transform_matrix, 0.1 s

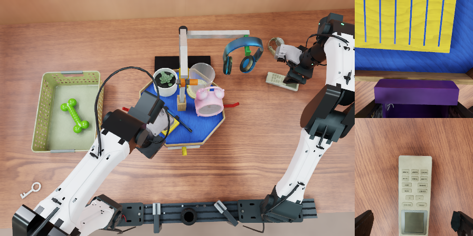R 463 -365 82, 8 24 -97, 94 -35 -1, 74. L 208 117 145, 10 -11 -99, -67 -74 2, 52. Camera 33 31 895, 32 0 -95, -2 -100 -1
right matrix: 0.340 0.937 0.079 0.463 0.906 -0.349 0.238 -0.365 0.250 -0.009 -0.968 0.082; gripper: 0.074
left matrix: 0.736 -0.670 0.097 0.208 -0.661 -0.742 -0.113 0.117 0.148 0.019 -0.989 0.145; gripper: 0.052

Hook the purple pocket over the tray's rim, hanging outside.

left matrix: 0.730 -0.677 0.094 0.214 -0.665 -0.736 -0.128 0.112 0.155 0.031 -0.987 0.145; gripper: 0.011
